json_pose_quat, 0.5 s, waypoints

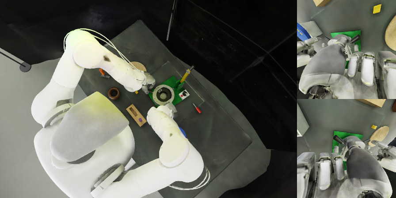R 398 -72 93, -15 20 -97, -79 57 24, 28, tips -49 -78 198, -46 -113 198, -27 -77 97, -7 -79 92, 11 -87 82. L 417 91 91, -22 -17 -96, 89 37 -26, 26, tips -47 76 195, -48 111 195, -27 78 99, -5 79 94, 13 85 84. Camera 222 -158 1119, 14 19 -97, 75 -66 -2
{"right": {"position": [0.398, -0.072, 0.093], "rotation": [0.022, 0.447, -0.885, -0.126], "gripper": 0.028, "thumb": [-0.049, -0.078, 0.198], "index": [-0.046, -0.113, 0.198], "middle": [-0.027, -0.077, 0.097], "ring": [-0.007, -0.079, 0.092], "little": [0.011, -0.087, 0.082]}, "left": {"position": [0.417, 0.091, 0.091], "rotation": [0.044, -0.547, -0.826, 0.131], "gripper": 0.026, "thumb": [-0.047, 0.076, 0.195], "index": [-0.048, 0.111, 0.195], "middle": [-0.027, 0.078, 0.099], "ring": [-0.005, 0.079, 0.094], "little": [0.013, 0.085, 0.084]}}

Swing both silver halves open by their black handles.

{"right": {"position": [0.398, -0.072, 0.057], "rotation": [0.023, 0.447, -0.885, -0.127], "gripper": 0.027, "thumb": [-0.049, -0.077, 0.198]}, "left": {"position": [0.418, 0.091, 0.057], "gripper": 0.025, "index": [-0.048, 0.112, 0.195]}}
